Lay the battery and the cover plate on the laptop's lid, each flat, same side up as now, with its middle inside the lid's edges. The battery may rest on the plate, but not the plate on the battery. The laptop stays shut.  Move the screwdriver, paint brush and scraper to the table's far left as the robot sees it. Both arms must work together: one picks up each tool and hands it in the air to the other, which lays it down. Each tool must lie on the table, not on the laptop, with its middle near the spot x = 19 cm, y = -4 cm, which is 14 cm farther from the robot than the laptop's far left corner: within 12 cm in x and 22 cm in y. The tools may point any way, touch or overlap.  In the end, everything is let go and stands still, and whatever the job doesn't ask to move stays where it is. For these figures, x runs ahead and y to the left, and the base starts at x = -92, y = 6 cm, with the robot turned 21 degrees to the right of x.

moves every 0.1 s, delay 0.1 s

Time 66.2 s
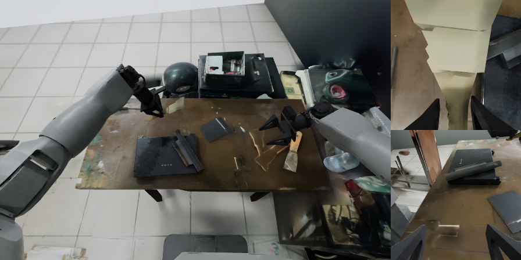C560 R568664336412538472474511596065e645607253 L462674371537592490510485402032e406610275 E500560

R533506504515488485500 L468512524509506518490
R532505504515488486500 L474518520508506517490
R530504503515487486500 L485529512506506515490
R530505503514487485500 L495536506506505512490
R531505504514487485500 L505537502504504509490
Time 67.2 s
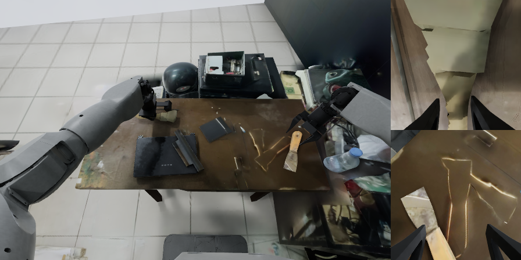C560 R601672339461589476433491574065e654593252 L449697380501600505499505400032e413610280 E500560

R525510501515487486500 L502505500
R522513500514488486500 L502504500
R515518499513488486500 L502504500
R510522497513487486500 L501503500
R504528495512487486500 L501503500
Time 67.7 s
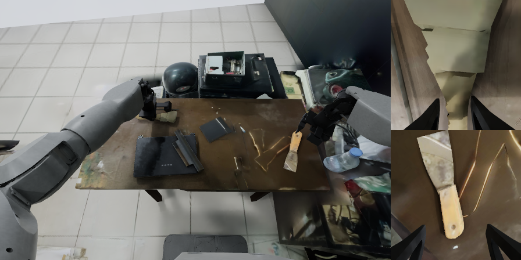C560 R613677342491600498416493554065e658591248 L449697380501600505499505400032e414611280 E500560

R500529495512488487500 L501503500
R497522496509492491500 L501503500
R496515496505495494500 L501503500
R498507499502497497500 L501503500
R498502501 L501503500
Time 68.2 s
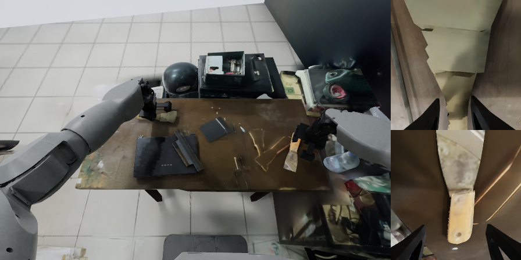C560 R613686340506599510410501543065e658593245 L449698380501600505499505400032e414611280 E500560

R498501501 L500503499
L500502499
L500502500
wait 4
R499505500 L500502500500500501524
R498509499 L500502500500500501524
R496518498 L501501500500500500521
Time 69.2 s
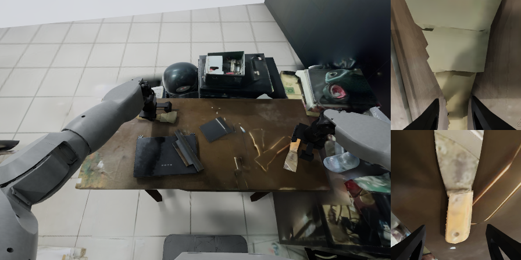C560 R612686340506599511409501542065e657594245 L449698380500600505499505400050e414611280 E500560

R495525497500501500500 L501501500500500500505
R498526496 L500494500
R498523496 L499487500
R500518499 L499475500
R502516500 L496466501
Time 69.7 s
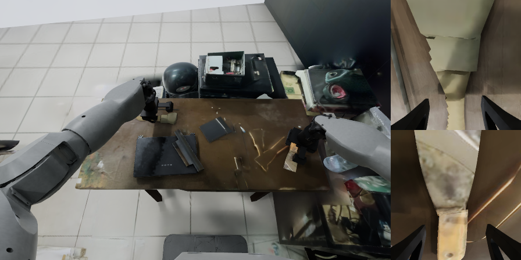C560 R610696340506599511409500542065e655597246 L452695378501600504498504400054e413610280 E500560

R502513500 L493469503
R502509499 L493477505
R501507498 L495490501
R501505498 L498498499
R502504498
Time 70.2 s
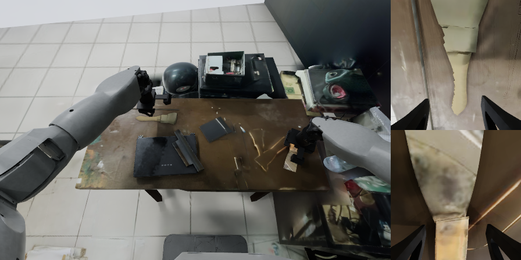C560 R610698341505599512409500542065e653599247 L450684381501600506498506400054e409607280 E500560

R502504498 L498501499
R502504498 L498501499
R502504498 L498501499
R501503499 L499501498
L499501498
L498501499
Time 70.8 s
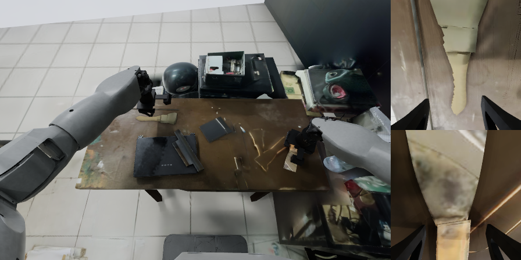C560 R610699340506599511410500543065e653599247 L450684381501600506498506400054e408607280 E500560

L498501499
L498501499
L498502499
L498502499
R500501500500501500460 L500500497499499498522
R500501500500501500460 L503497495499499496522
R499502500499500501460 L508493490498499491512
R499502500499500501467 L512491486497498487500
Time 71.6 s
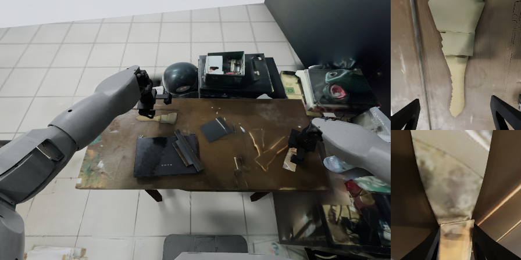C560 R611699341506599511410500543034e653599247 L453682379507600504499504400074e407607278 E500560

R500501500500500500468 L513490483496498486500
R500500499500500500468 L513491482496498486500
R499491499 L515491481496498486500
R499483500 L516490481496498486500
R493474501498502503490 L516490482496498485500
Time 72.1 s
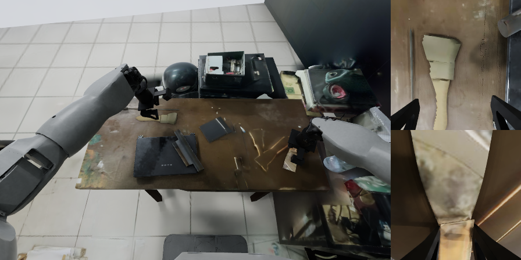C560 R610697339506599510410501543034e654598247 L462674372533595499504498400074e403609273 E500560

R490470501497504505490 L515491482497498485500
R481470505495506508490 L515492481496498486500
R474473505492508510490 L515493480496498486500
R466479504490511512490 L516493482496498485500
R459483504489512514490 L517493482497498485500
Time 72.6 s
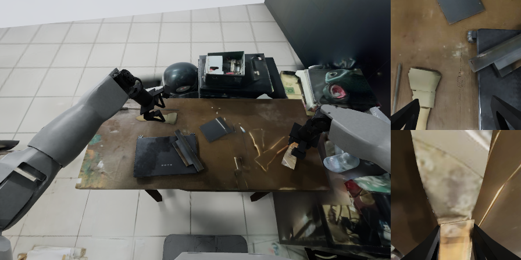C560 R601685338492600496417495555034e654597249 L471667364557582496506490401074e401613266 E500560

R458485504489512514490 L516495482497498485500
R460484504489512514490 L517496481496498485500
R460483504488513514490 L516498482496498486500
R461484504488513514490 L518498483497498486500
R460484504488512515490 L518498483497498485500
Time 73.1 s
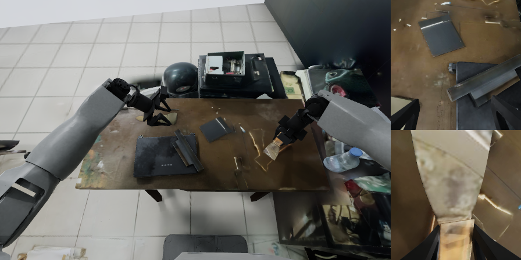C560 R581677338465591480434491575034e648601255 L478663357577564494507483402074e400618258 E500560

R460484502488512515490 L521499482496498484500
R460485502488513514490e485518504 L522500481496498485500
R460486501488513514490e485519502 L521500482497498485500
R459488498487512515490 L520500482497498484500
R460491495486511514490 L520502483496498484500
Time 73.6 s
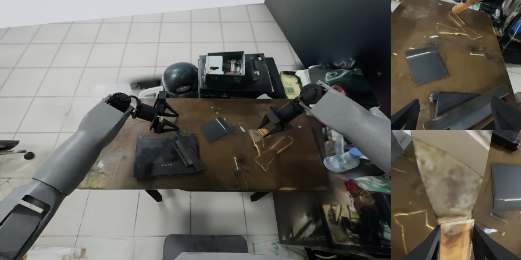C560 R562667341438574475456494590034e641607258 L487660349591540495505476403074e404625250 E500560

R460489498487512514490 L521503482496498485500
R460485501488513515490 L521502482496498485500
R461484501488513515490 L519501483496498485500
R461487498487512514490 L519500483497498484500
R460487497487512515490 L521501485497498485500e522520482
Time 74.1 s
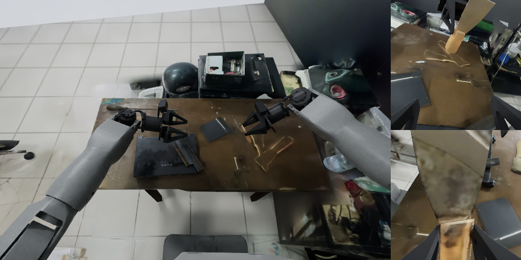C560 R543659341416550477478507597034e635615257 L496658342599514497502470405075e410633242 E500560

R459486498487512515490 L523502485497498487500
R460486498487512515490 L531502488497499491500
R459485497487512515490 L533502492498500494500
R461485497488511515490 L534501497499500497500
R462487496489510514490e476527483 L534499500
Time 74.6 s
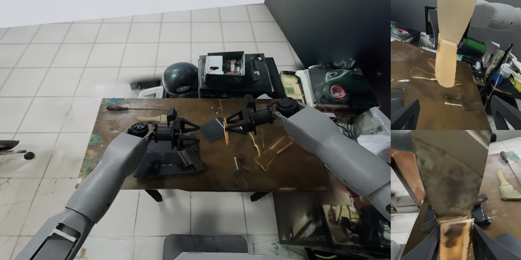C560 R525652342403523491497526597034e627624252 L509659337600500499499466406075e419639237 E500560

R472491497492508510490e480522485 L528499501
R479493495494505508490 L523497502
R490496496497501504490 L515498502
R498497500 L510499501
R501497502 L505500501
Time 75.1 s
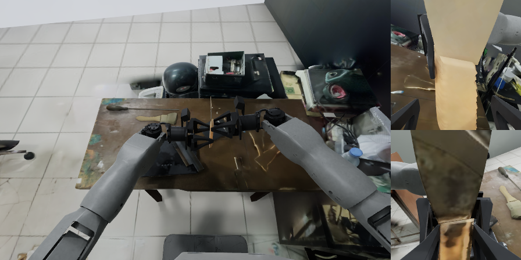C560 R515650340401512496501535594034e620631247 L518659337600500499499466406075e425641238 E500560

R501498502 L502500501
R501498502
R501498502
R501498502
R500498502
R500499502
R500499501
hold
L501501499500500500460
L501501499500500500460
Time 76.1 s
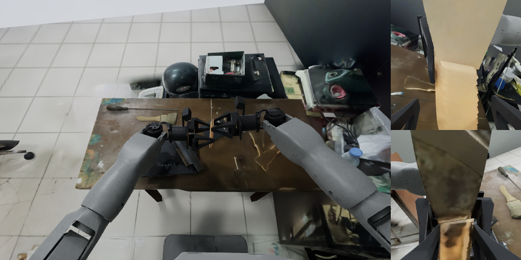C560 R516650340401512497501535594034e620631247 L519659337600500499499466406061e425641238 E500560

L500501499500500500460
L500503499500500500460
L500503499500500500461
L500503499500500500461
L499503499500500500461
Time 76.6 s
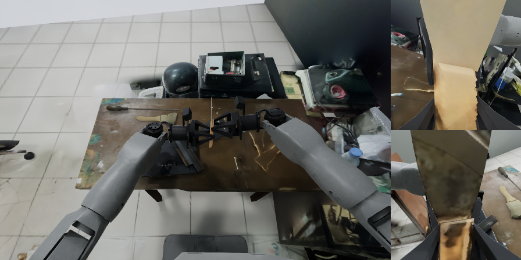C560 R516650340401512497501535594034e620631247 L519658337600500499499466406039e425641238 E500560

L499503499
L500503500
L500503499
L500503499
L500503499
L500503499
L500503499
L500502499
R500501500500500501520 L500502500
R500501500500500501520 L499502500
R500501500500500500517 L500502500
R499506498
R499507497
R499507497
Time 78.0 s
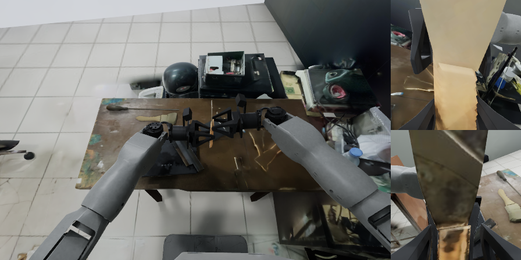C560 R516648342401510497501535594052e621630247 L519659337600500498499466406039e424641238 E500560

R499507497
R503507497
R506506497 L499501500
R517506498501499498500 L488503503501500504490
R527505500502498498500 L476505506502501508490
R526508503506495496500 L455509511503502514490
R519509507510492494500 L438509519504502519490
R509511512515489492500 L430508522505502521490
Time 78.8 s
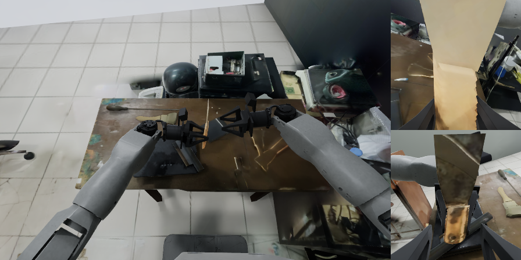C560 R527648343401514492496527596052e624627250 L507663339599517496501468405039e417636241 E500560

R500512512517487492500 L430508522506503521490
R495512513517486491500 L432509520505503521490
R495511514517486491500 L432510519504503521490
R496510515518486492500 L432509519504503521490
R496511515518486492500 L431508521505502521490
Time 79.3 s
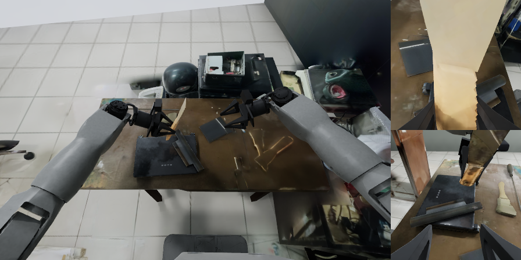C560 R526652349409532475473498596052e620621264 L475668348586551493505478403039e400623249 E500560

R496513513518486491500 L431506521505502521490
R496512512517486491500 L432506519505503521490
R496511513517486492500 L432507520505503520490
R497512513517486492500 L432506520505503520490e488482511
R497512513517486491500 L432506520505502520490
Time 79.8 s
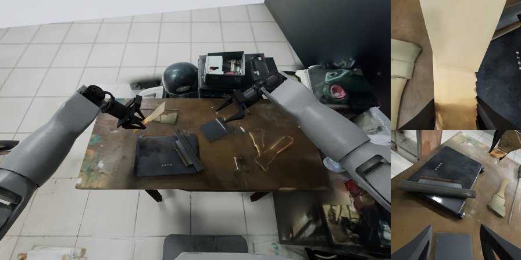C560 R525656355422554468449475582052e614616275 L443673357561579494506488401039e391612255 E500560

R497513512517486491500 L434507518505502520490
R497512513518486492500 L433506519505503520490
R497512513518486492500e492488517 L432505520505503520490
R497513513517486491500e493488516 L439507520505502520490
R499511514517486491500 L445510518505502519490
